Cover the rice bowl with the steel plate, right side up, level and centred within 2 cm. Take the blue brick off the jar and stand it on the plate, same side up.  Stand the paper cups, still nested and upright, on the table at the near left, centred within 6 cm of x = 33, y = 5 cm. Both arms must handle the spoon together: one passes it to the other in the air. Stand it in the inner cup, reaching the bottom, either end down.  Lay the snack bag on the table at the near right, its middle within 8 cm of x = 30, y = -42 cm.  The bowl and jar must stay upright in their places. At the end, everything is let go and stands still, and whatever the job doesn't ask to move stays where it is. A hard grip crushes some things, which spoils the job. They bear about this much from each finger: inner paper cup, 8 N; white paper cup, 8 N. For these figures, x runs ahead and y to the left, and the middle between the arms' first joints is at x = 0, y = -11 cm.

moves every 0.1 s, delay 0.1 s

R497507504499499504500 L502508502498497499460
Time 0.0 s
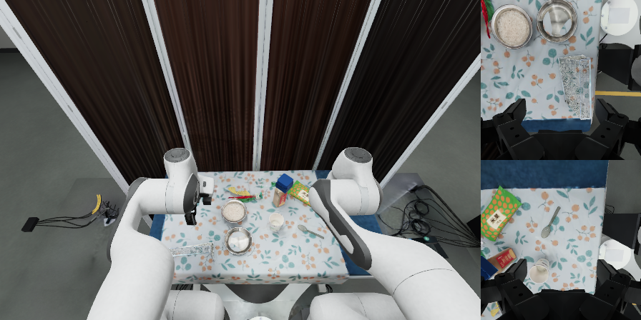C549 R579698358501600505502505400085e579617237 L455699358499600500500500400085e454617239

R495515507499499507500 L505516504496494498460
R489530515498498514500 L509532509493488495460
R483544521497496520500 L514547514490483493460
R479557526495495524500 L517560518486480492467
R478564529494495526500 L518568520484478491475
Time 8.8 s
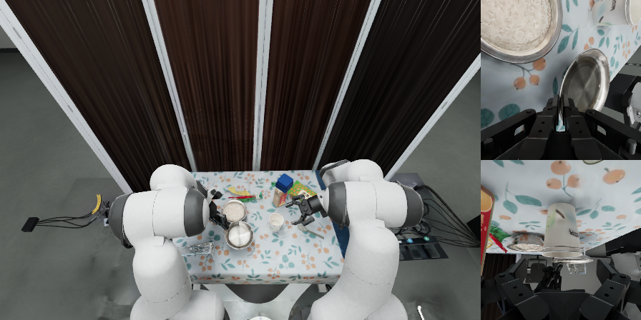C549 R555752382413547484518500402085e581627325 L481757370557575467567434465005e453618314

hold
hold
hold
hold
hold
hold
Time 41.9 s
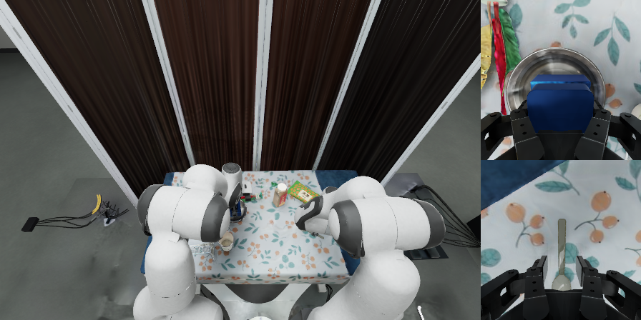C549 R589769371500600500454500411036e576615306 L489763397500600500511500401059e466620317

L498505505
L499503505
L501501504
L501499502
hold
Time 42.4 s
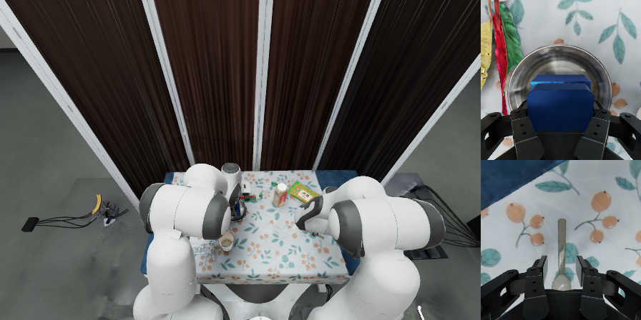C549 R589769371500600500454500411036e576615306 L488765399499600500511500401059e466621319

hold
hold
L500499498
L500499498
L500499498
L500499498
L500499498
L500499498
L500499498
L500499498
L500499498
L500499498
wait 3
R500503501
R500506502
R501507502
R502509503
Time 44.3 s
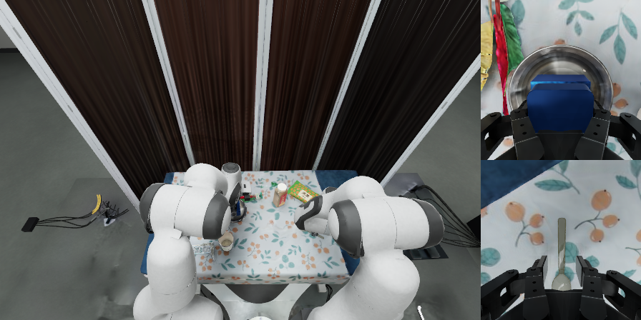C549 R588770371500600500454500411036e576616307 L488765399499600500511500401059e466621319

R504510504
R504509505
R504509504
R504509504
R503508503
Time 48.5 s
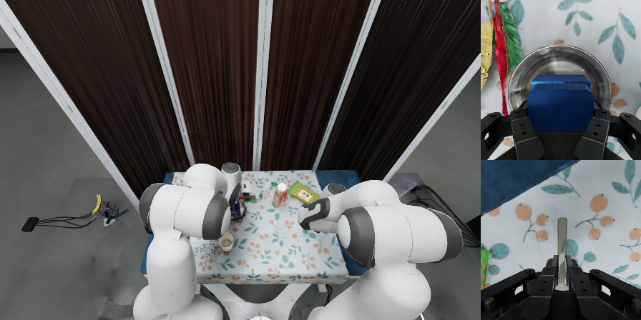C549 R589763371500600501455501411008e578613299 L488764398499600500511500401059e466621318

R499502497
hold
hold
hold
hold
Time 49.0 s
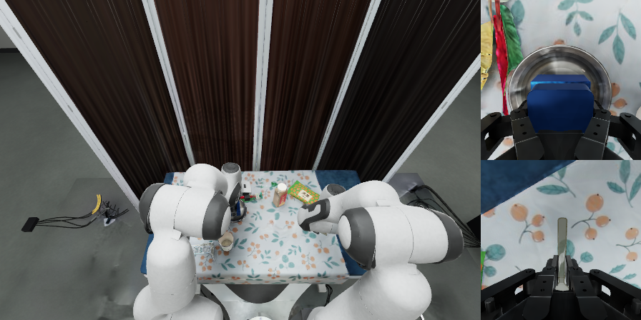C549 R589764370500600500454500411008e579612299 L488764398500600500511500401059e466621318

hold
R492497500501499503491 L500500500500500500526
R483493499501497505491 L500500500500500500526
R465487498502495510491 L500500500500500500526
R450480496504492514491 L500500500500500500520
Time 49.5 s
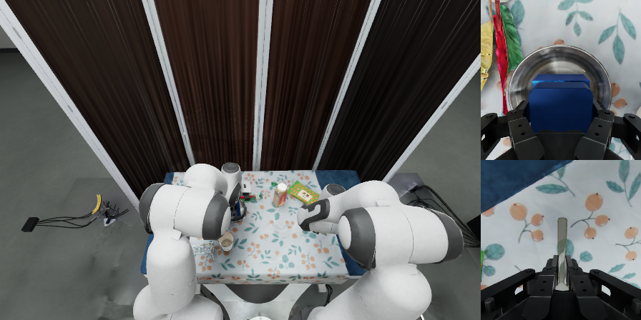C549 R587763370499600500455500411008e579612298 L488764398500600500511500401071e466621318

R434473494505489518491 L500492500500500500507
R426468491506488521491 L500484500
R422466490506487522491 L500469500500500498500
R422465489507487523491 L500456499499501497500
R423465490507487522491 L499445490499501492470
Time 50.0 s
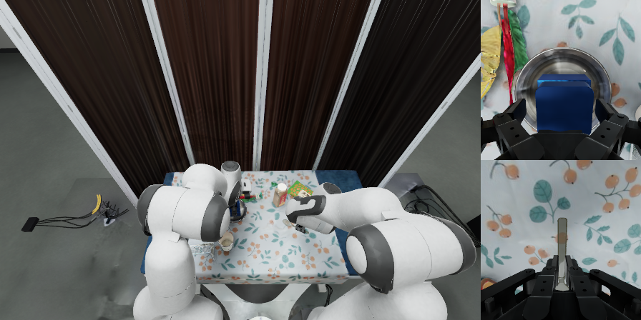C549 R563756369478598502466495406008e579610290 L489760400501600501511501401085e465619315

R425466490507487522491 L498440483499502489470
R425467490507487522491 L497441467500503484471
R425467491508487522491 L496445453500503480486
R425467494508487522491 L496449440501504478500
R424466496508487522491 L495451433501504478500
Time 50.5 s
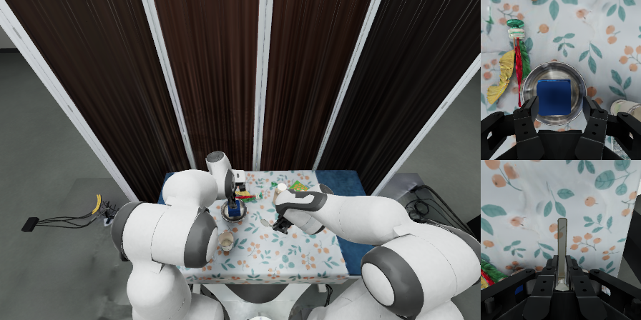C549 R535745364453588502483493402008e581609282 L491739394522598501508499400055e459612298

R429468499507489520491 L496451430501504477500
R434470500507490519491 L497450430501503476500
R447476502507492516491 L497454437501503477500
R458481503506493513491 L498459443502503478500
R474489506505496508491 L499470458501503481500
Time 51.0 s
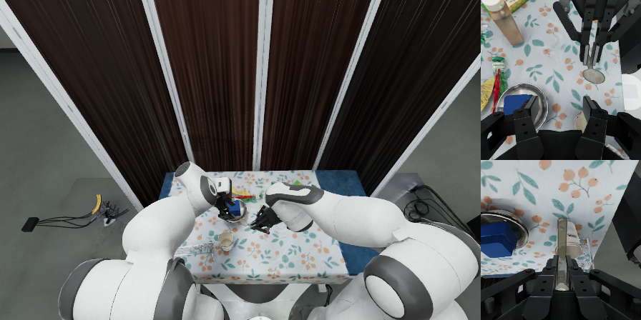C549 R510734361434575499497496400008e581609281 L490722372551586501503499400055e452609269

R485495508504498505491 L500481470501502484500
R492499508504499503491 L501491483500501490500
R494501508504500503491 L501497491499501495500
R494501508503500502491 L501500495498501498500
R494501507503500502491 L502499496
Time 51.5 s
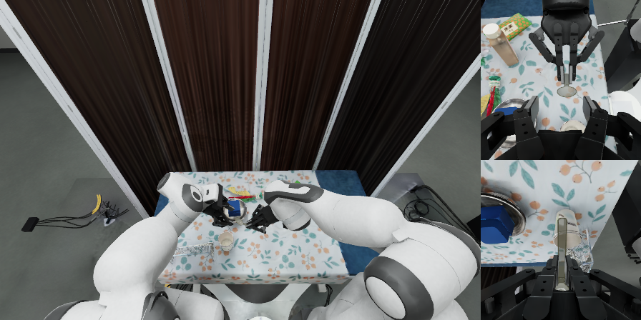C549 R507732361430572498500498400008e581609281 L490716363563578502501502400055e448611256

R495502507 L502499497
R497502506 L501499497
R499503505 L501499498
R501502504
R502500502
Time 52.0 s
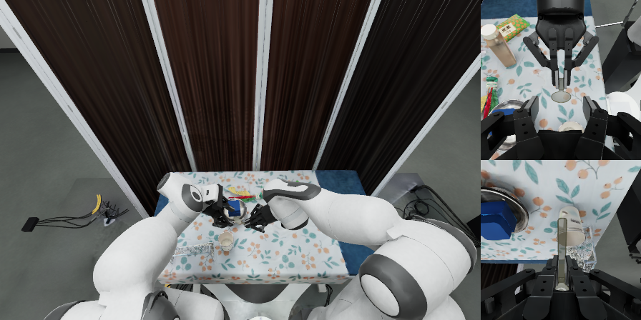C549 R505732362430571500501500400008e579609283 L490716362564577501500500400055e448611256

hold
R501498499
R500498498
R500498498
R500498498
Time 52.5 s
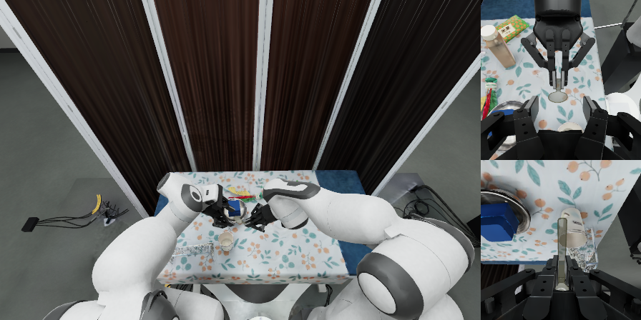C549 R505733363430571500500500400008e578609283 L490716362564577500500500400055e447611256

R500498498
R500498498
R500498498
R500498498
R500498498
R500498498
R500498498
R500498498
R500498498
R501499498
R501500498
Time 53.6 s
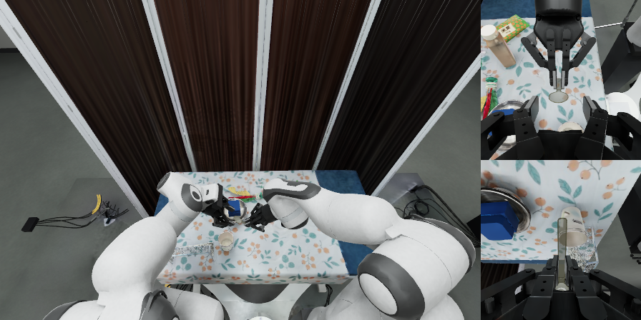C549 R505732363429571500500501400008e579609283 L490715362564577500500500400055e447611256

R501501498
R501501498
hold
hold
hold
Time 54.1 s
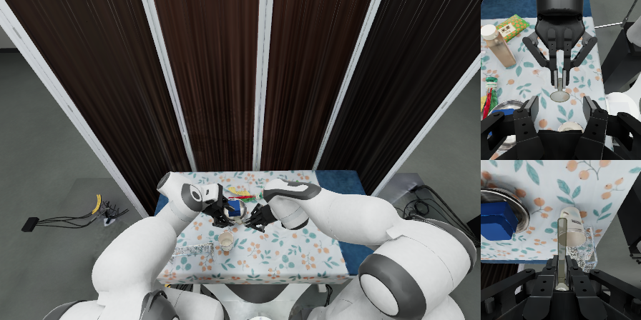C549 R505732363429571500500500400008e579609283 L490715362564577500500500400055e447611257

hold
L503504500
L506507500
L512514501
L516520502
L514517503
L515519503
L514518503
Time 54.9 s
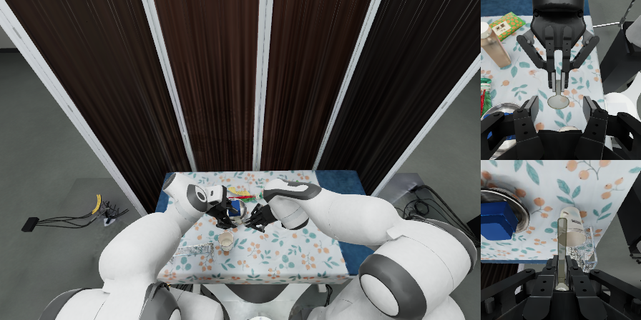C549 R505732363429571500500500400008e579609283 L494719362563577498499497400055e447610261

L513517503503499499500
L510514502504499499500
L508513501504499499500
L507512501504499499500
L507511501504500500500
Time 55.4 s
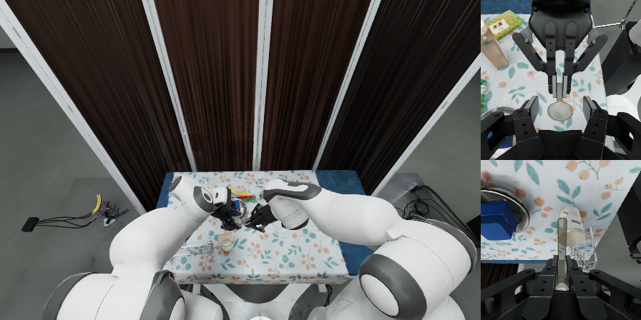C549 R505732363429571500500500400008e579609283 L497724362564577497500497400055e448609266

L506509500504500500500
L504507500504499500500
L501503501504499499460
L499501501504499499460
L497499500504499499460
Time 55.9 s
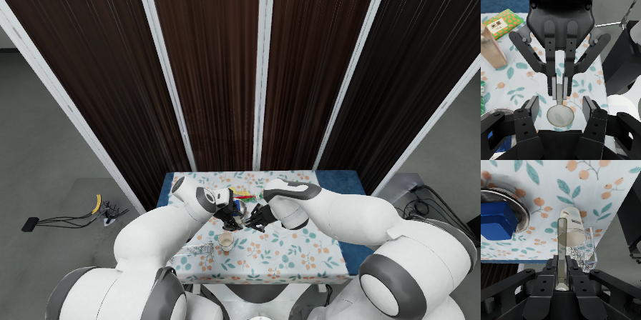C549 R505732363429571500500500400008e579609283 L499725362563577497500496400047e449609267

L496497500504499499461
L496497500504499499473
R501501501 L496498501504499499474
R503504501 L495497501504499499476
R508510502 L494497503504498499482
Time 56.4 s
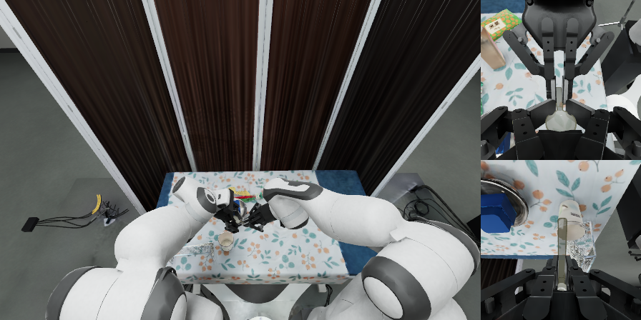C549 R503729362427569499502500400008e580609282 L499726362563577496499496400016e449609267

R512516504500502496491 L493496504504498499486
R512516504500502496491 L493496503504498499488
R512516504500502496491 L493496503504498499488
R512516504500502496491 L493496503504498499488
R512516504500502496491 L493496503504498499530
R512516504500502496491 L493496503504498499530
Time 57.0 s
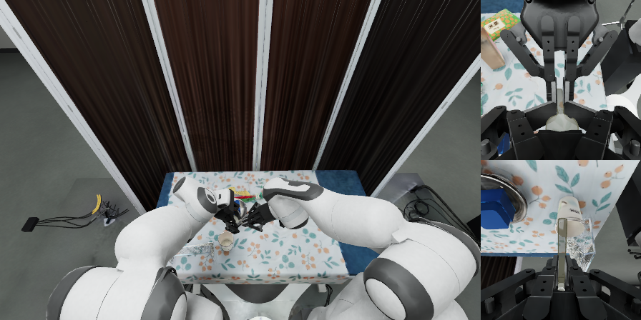C549 R502728362427568499502500400008e580609281 L500726362563577496499496400012e449609268

R512516504500502496491 L493496503504498499530
R510514504500501497491 L493496503504498499520
R504509504 L495496502504499499507
R500505504 L498496500503499499500
R498501503 L501497498
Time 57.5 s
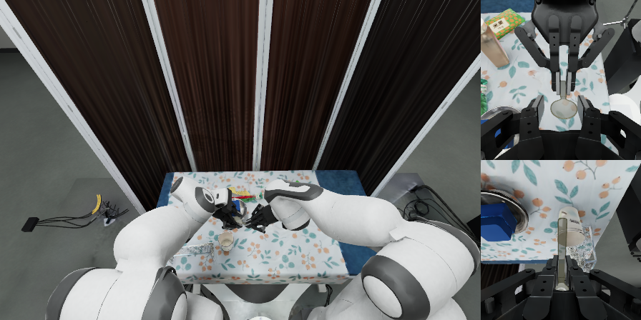C549 R506732362429571500499499400008e580609282 L497725363564577498500498400042e449609267

R497499504 L502499496
R496497504 L502501495
R497497503 L501502496
R497498502 L500502498
R498500500
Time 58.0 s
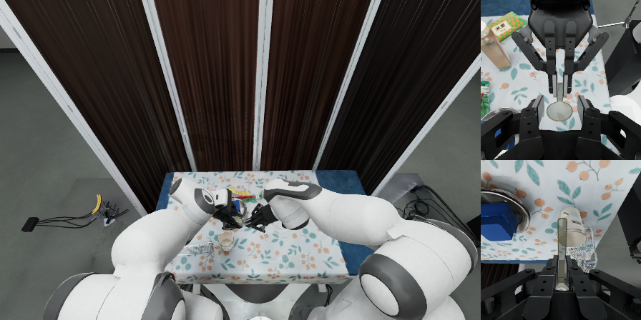C549 R506732363429571500500500400008e579609283 L498725362564577500500500400042e449609265

L499499501
R499501498 L498498501
R499500498 L497496501
R499500498 L497495501
R499499498 L496494500
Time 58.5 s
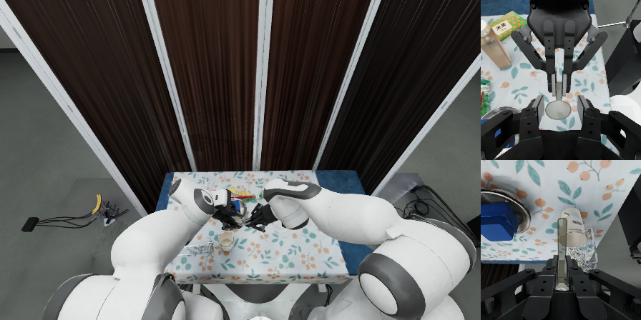C549 R506732363430571500500500400008e579609283 L497724362564577501501500400042e449609265

R499499498 L496494499
L497496498
L498497497
L499498497
L499499496
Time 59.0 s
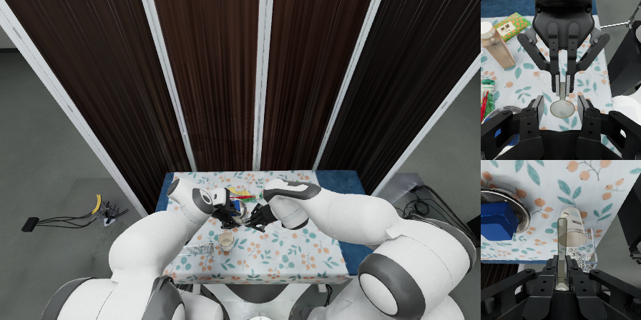C549 R505732363429571500500500400008e579609283 L497723363564576502502501400042e449610263

L499499496
L498499497
L498499498
hold
L500498501
L500498502
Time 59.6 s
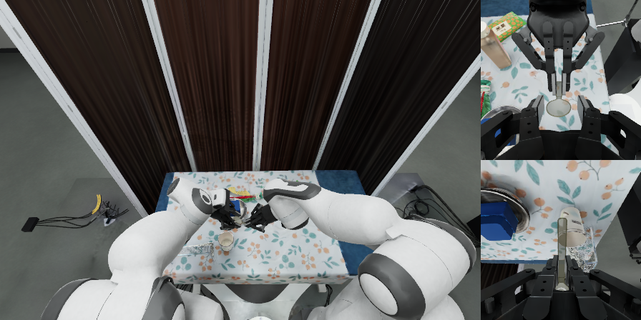C549 R505732363429571500501500400008e579609283 L496723362564577500500500400042e449610263

L500498502
L500499502
L501499502
hold
hold
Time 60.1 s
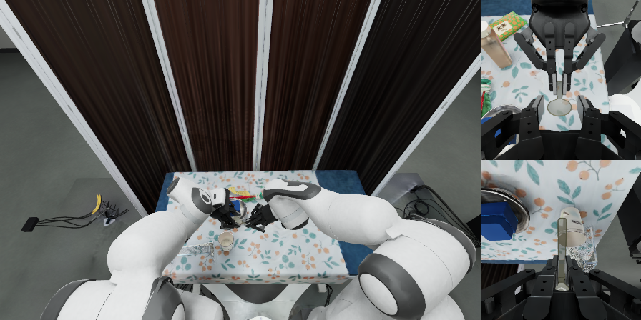C549 R505732363429571500500500400008e579609283 L496723362564577500501500400042e448610263

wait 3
L502503500
L503505500
L503505500
L503505500
L502505500500500500460
L502505500500500500460
L502505501500500500460
L501505500500500500473
L501505501500500500473
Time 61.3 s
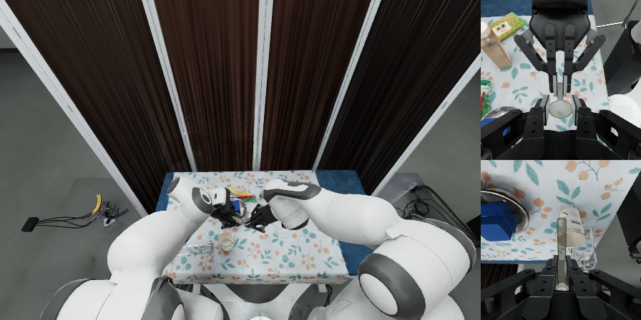C549 R505733362429571500500500400008e579609283 L496723362564577500500499400027e448610263

R499498501 L501504501501500500473
R499498502 L501504502
R499497502 L500504502
R498497502 L500503502
R498497502 L500503501
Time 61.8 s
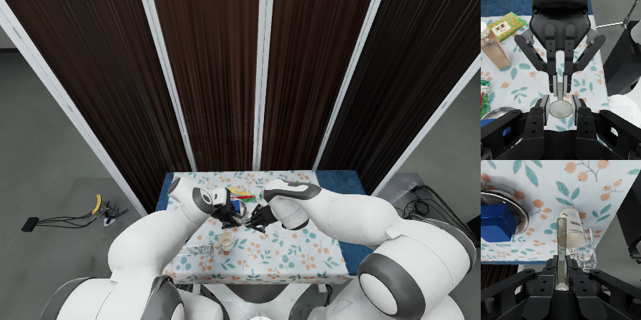C549 R506733362430571500500500400008e579609283 L497723362564577500500499400027e448610264

R498497501 L500503501
R498497501 L499503501
R498497501 L499503501
R498497501 L499503501
R498497501 L499503501
R498497501 L499503501
R498497501 L499503501
R498497501 L499503501
R498497501500500500526 L499503501
R498498501500500500526 L500503501
R498498500500500500526 L500504500
R501503499500500499514
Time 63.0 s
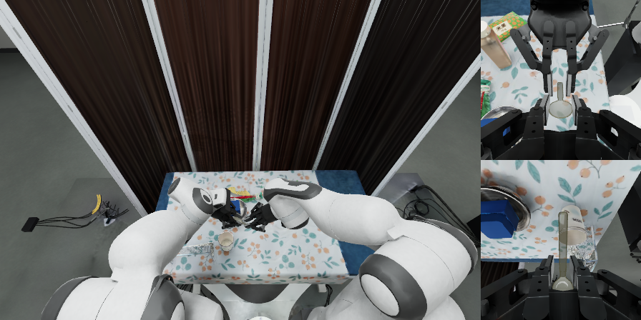C549 R505730363428570500501501400027e579609282 L497724362564577500501499400027e448609264

R505510496
R506514496498501497500 L499497500
R506514496498501497500 L499496500
R505513498498500497500 L499496500
R504510500 L499496500
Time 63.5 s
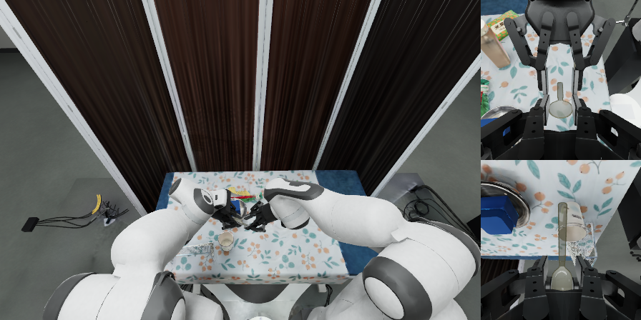C549 R505730362428570500500501400035e580609282 L497725362564577500500500400027e449609265

R502507503 L499496500
R502504504 L499496500
R501501504 L499496500
R499499504 L499496500
R504493504 L499497500
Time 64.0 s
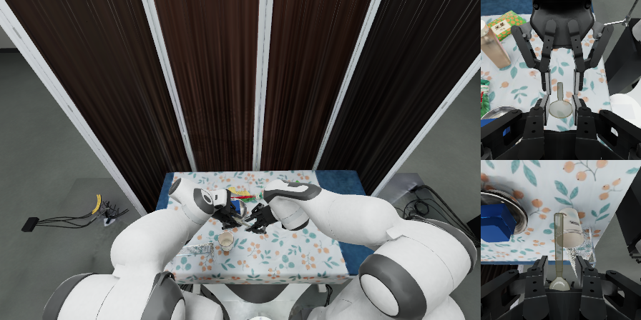C549 R506733362429571500500499400035e579609283 L497725362564577500500500400027e449609265

R509488504 L499498500
R521483509502497499500 L496499498500501502490
R531478514503495498500 L493499497500504504490
R541476526504491497540 L488499495500507508490
R546476534505487497540 L483499493501510511490
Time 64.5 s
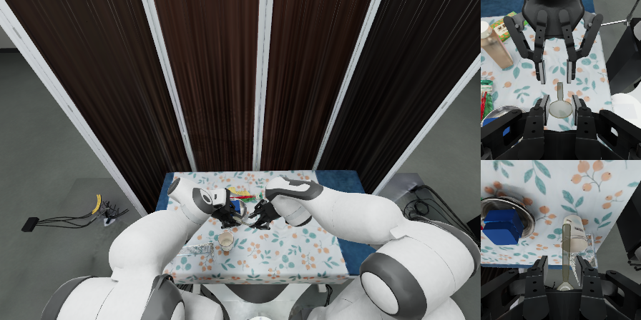C549 R511731366433575499504502400036e580609283 L496724363563578501499502400027e448610264

R549481544506484496540 L478497492501512514490
R549487550506482494534 L474495492501514517490
R549496554507479492521 L472493492501515518490
R549502557507477490509 L471493492501515519490
R549507558507476489500 L472495493501514519490
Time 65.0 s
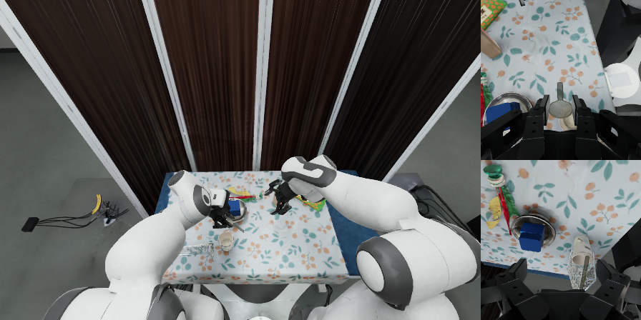C549 R530723383441580494522510403085e580610287 L487723361548588495481505402027e450610260

R549508559507476489500 L473497493501514520490
R549512558507476489500 L477500493501513518490
R549516557507476489500 L481502494500511517490
R548524555507476489500 L486504495500509514490
R547530553507476489500 L490506496499507512490
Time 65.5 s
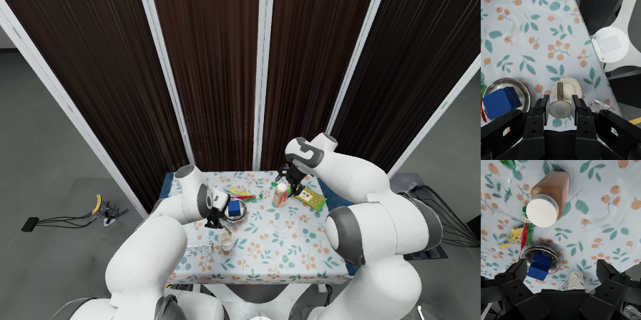C549 R548727404456589490549514414085e572615305 L479723359528596493463504407027e451611256

R547536552507476489500 L493505497499504509490
R547538551506475489500 L494504498499502507490
R547538551506476489500 L494503499499501505490
R547537552507476489500 L494503499498500505490
R546536554507476490500 L494503499498500504490
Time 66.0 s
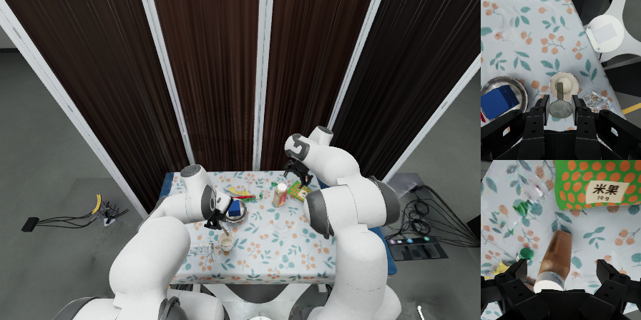C549 R565741423473596489572512432085e567627324 L478724359522597492458503409027e452611256

R546536555508476490500 L495503499498499504490
R544536553508476490500 L496502499498499503490
R542536551509477489500 L498502500
R534534542508478490500
R526532533508479490500
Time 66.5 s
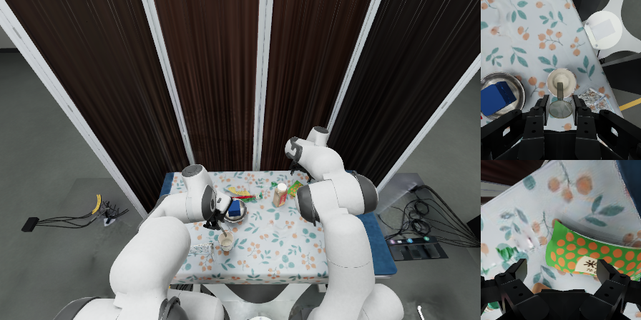C549 R581757440489599493589506454085e566642338 L476724358519598492458501409027e452611256

R516525522507481492500
R510517513506484493500
R506505507504489496500 L500501502
R505496504502493498500 L501500502
R505491503501495499500
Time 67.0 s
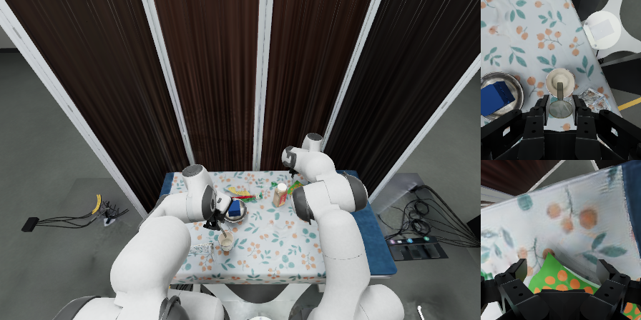C549 R585769446499600499596500471085e566651344 L476724358519598491458500409027e453611256

R505489502501496499500
R505489502501496499500
R505490502501496499500
R505490501
R504492500
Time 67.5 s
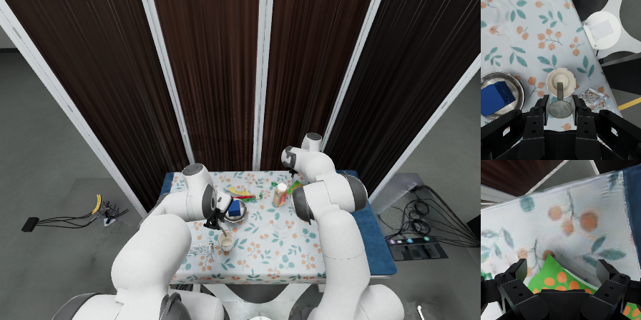C549 R586768447500600500596500474085e566651344 L476724359519598491458499409027e453611257

R504494499
R502497497
R501499496
R500501496
R499502495
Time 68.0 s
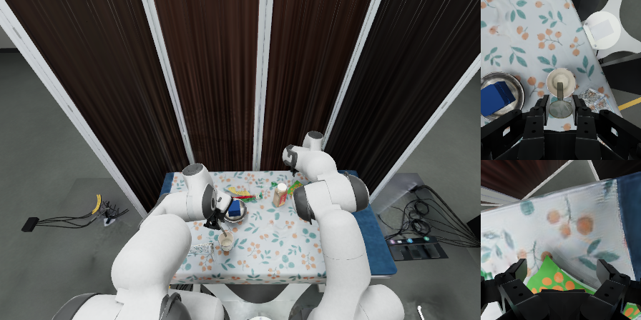C549 R587766448501600501597500475085e566650343 L476724359519598491458499409027e453611257

R499501496
R499501496
R498500497
R498499498
R498499499
R498499500
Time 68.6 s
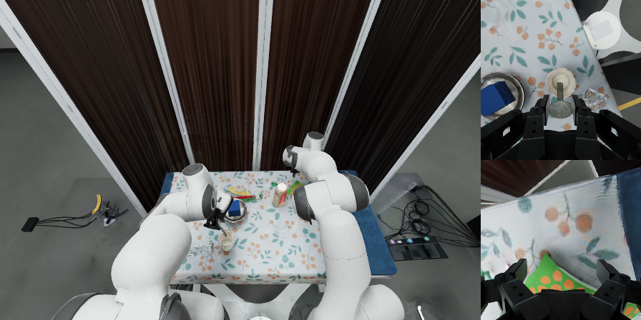C549 R587767447500600500597500475085e566650343 L476724359519598491458499409027e453611257

hold
hold
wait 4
R500506500 L500506499
R500512500 L500512499
R499522500 L500523499
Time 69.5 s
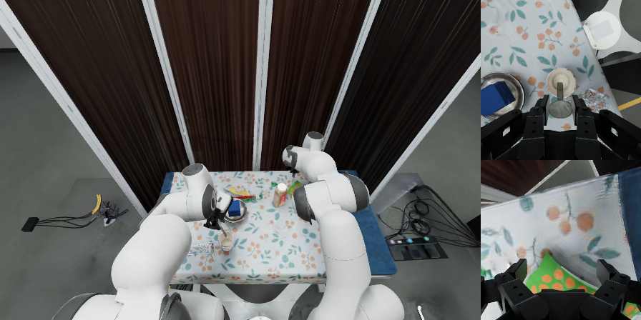C549 R587767447500600499597500475085e566650343 L476724358519598490458499409027e453610258

R500531501 L500533501
R500533500501499500500 L501542502
R501532499 L503547503
R502524493 L505547503
R503516488 L506544503
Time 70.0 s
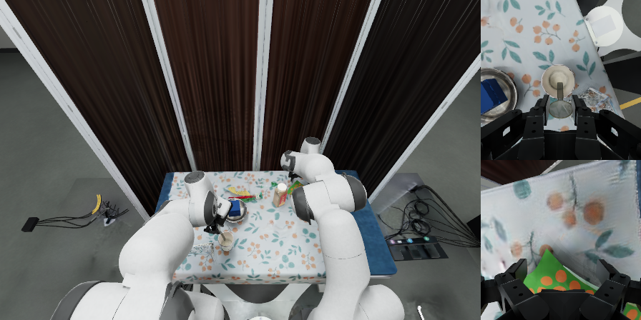C549 R585775443500600498597499476085e566651344 L475734358517598491459499409027e453610263

R504509479 L505538504
R504504470502499501500 L504532504
R504500460 L504524504
R505497453 L504517503
R504496449 L504511503502501498490
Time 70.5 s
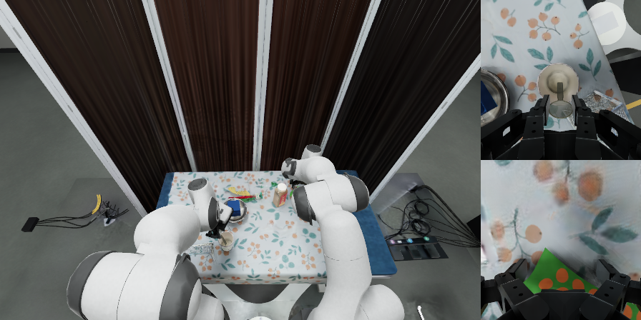C549 R587779434501600498597499477085e566648342 L476745358517598490459497409027e455608274

R504496448502499501500 L504507503502501498490
R503496448 L503506503502501498490
R503496449 L503506503502501498490
R503496450 L503506503502501498528
R503496451 L502506502501501499528
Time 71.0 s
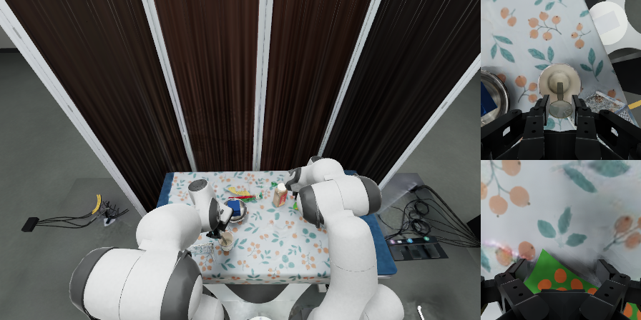C549 R588779415500600498598499479085e567637334 L476746358518598490459499409027e455608275

R502497451 L501505500501501499528
R502497451 L500503500500500499520
R502497452 L499501500500500499507
R502496452
R502496453 L499492501
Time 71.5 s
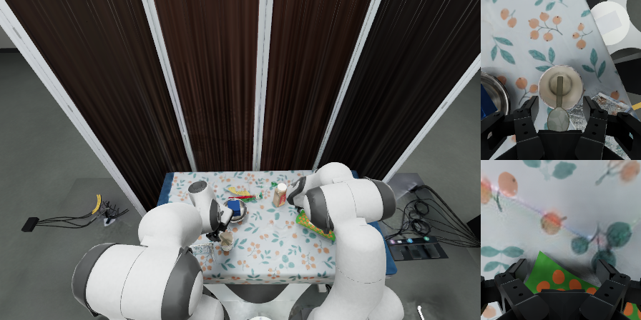C549 R588779396500600497598499480085e569629326 L477748358519598491458500409055e455608277

R502496453503501500500 L500485501
R502496455503501500500 L501472501
R502496457503502501500 L501458500
R502496466503502501500 L500446499
R503496475503503501500 L497439498
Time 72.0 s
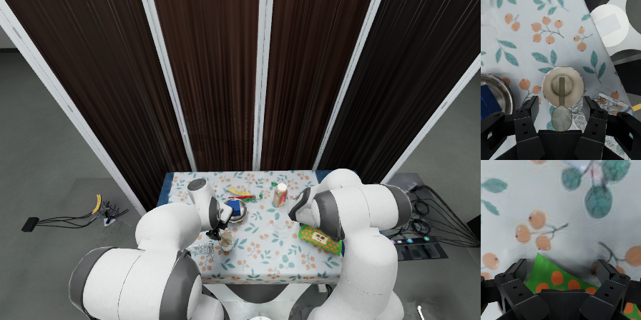C549 R587779378501600498598499481085e571623319 L478744359520597490457500410055e454608274

R504496488503503501500 L494450497501498503500
R505496498503503501500 L491456495500498503500
R505497504503503501500 L489463494500498504500
R506492510503504501500 L489474494499498504500
R506487513502504500500 L488482496499498504500
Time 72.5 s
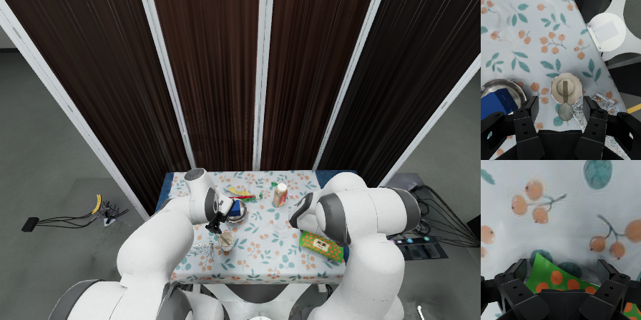C549 R586778372500600498598499482085e572620315 L480729359522597492456503410055e452610262

R507473515502504500500 L488488496498497505500
R507461517502504500500 L488491496498497505500
R505463515502504501500 L489491496498497505500
R503461513502505501500 L489491496498498504500
R502464509501505501500 L491492497499498503500
